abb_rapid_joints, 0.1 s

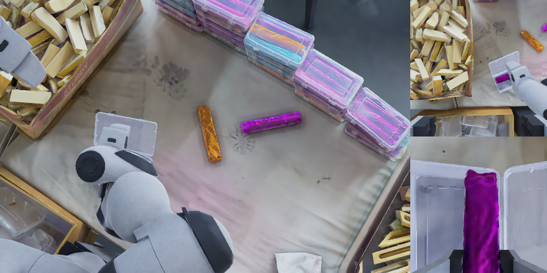R joints 62 60 -1 -97 -40 166 33, 300 350 55, 26 9 -96, 90 35 27, 30. L joints 13 -25 30 -141 13 119 80, 299 529 481, 1 0 -100, -2 -100 0, 78. Camera 168 -11 1355, 23 15 -96, 54 -84 0
T_ROB_R: MoveAbsJ [62.3,59.8,-1.4,-97.1,-39.6,165.7,33.3], vmax, fine, tool0;
T_ROB_R: g_MoveTo 30.0;
T_ROB_L: MoveAbsJ [13.4,-25.2,29.6,-141.4,13.4,118.9,80.4], vmax, fine, tool0;
T_ROB_L: g_MoveTo 78.0;

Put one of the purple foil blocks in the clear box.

T_ROB_R: MoveAbsJ [59.9,63.0,0.9,-92.8,-38.3,164.0,30.3], vmax, fine, tool0;
T_ROB_R: g_MoveTo 25.9;
